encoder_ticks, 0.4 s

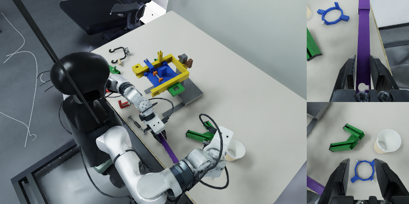R joints -97 -116 88 2 78 43 39, 268 -332 173, 61 19 -77, 31 -95 1, 37. L joints -69 12 -63 -11 -41 55 -14, 176 -170 67, -3 -76 -64, -98 14 -13, 21. Camera -35 -357 824, 34 40 -85, 76 -65 0
939,725,3045,2076,2938,2538,2490,37,1260,2188,1332,1925,1581,2669,1890,21

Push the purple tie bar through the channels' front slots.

939,725,3045,2076,2938,2538,2490,36,1169,2228,1411,1807,1538,2759,1904,0
